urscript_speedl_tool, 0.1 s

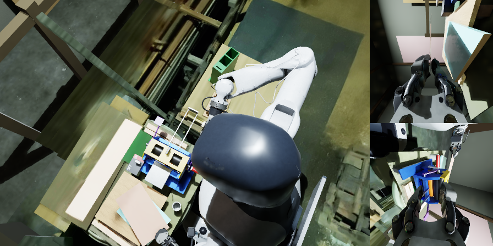R 102 1127 290, -29 49 -82, -25 -87 -43, 43. L -109 1180 -122, -71 0 71, 1 100 0, 2. Camera 1337, 0 95 31, 100 0 0

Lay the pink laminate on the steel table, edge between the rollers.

speedl(in_tool([0.021, 0.051, 0.205, 0.43, 0.13, 0.00]), a=5) # right
rq_move(162) # right
speedl(in_tool([-0.023, -0.010, 0.061, 0.02, 0.97, -0.07]), a=5) # left
rq_move(255) # left
